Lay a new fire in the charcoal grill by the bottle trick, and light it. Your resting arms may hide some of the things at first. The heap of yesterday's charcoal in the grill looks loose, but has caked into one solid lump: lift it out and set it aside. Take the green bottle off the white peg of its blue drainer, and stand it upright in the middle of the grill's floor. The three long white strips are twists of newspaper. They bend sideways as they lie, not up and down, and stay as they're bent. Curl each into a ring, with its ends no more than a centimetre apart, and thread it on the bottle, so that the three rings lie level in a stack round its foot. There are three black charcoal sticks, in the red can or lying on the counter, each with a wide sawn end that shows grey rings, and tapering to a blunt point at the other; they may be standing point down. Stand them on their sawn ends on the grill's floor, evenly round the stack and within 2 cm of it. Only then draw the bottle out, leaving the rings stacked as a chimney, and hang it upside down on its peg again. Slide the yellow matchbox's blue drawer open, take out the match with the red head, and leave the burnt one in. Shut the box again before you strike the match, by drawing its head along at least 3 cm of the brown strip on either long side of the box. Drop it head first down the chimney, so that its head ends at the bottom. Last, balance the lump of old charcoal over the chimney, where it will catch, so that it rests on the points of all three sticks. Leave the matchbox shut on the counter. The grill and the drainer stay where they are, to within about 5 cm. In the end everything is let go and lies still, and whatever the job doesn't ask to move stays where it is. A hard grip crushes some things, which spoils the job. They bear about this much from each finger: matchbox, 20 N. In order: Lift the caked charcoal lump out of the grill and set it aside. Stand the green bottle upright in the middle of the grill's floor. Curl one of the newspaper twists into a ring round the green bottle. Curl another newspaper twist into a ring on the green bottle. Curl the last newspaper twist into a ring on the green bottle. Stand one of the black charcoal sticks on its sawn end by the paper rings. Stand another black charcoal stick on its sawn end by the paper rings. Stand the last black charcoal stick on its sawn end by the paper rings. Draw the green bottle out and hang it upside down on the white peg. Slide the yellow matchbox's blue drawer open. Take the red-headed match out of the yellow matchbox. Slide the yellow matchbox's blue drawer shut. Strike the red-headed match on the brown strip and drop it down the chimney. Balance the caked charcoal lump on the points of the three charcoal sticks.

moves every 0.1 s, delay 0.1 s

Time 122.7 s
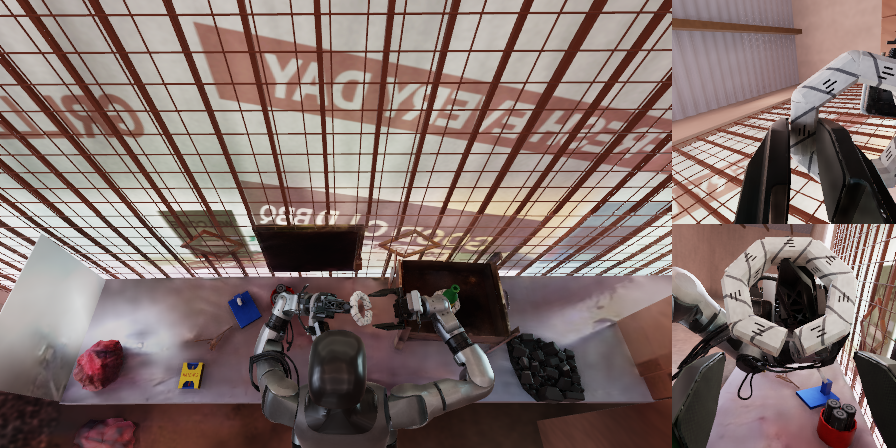C558 R517723321403482486488490599080e578730283 L507710318578443473561578514014e447755305

R502500501
hold
hold
hold
R494493499
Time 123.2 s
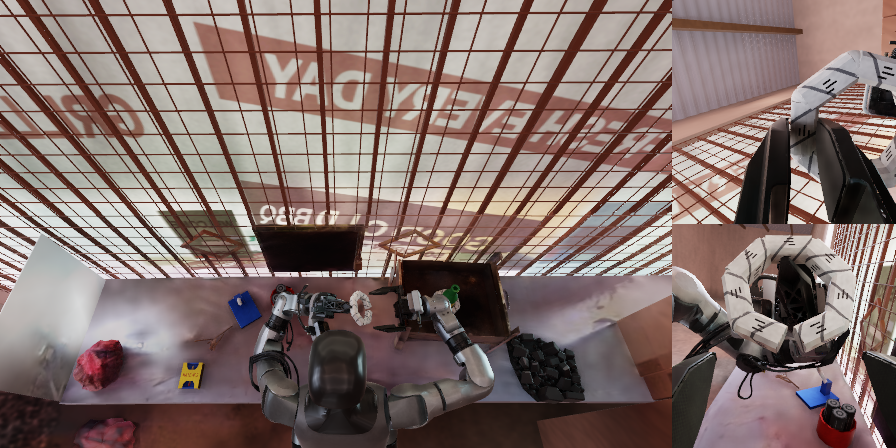C558 R518723322403482487488489599081e578729284 L507710318578443473562577514014e447755305

R488487498
R483484495
R482483495
R488488497500499499460
R494494498500500499460
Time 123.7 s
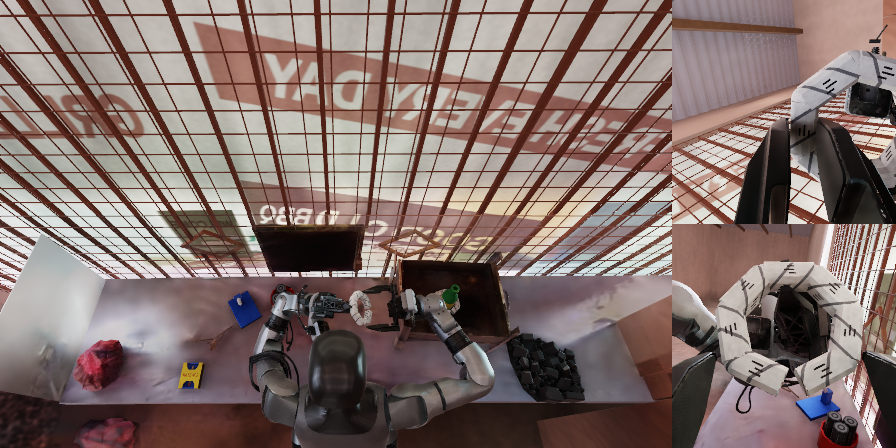C558 R512718320403482486488489599074e578728284 L506709318577443473562577515014e447755305

R499498500500500500460
R499498499500500500460 L501502500
R499499500500500500460 L502502500
L501501500
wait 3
L501501500500501501514
L501501500500501501513
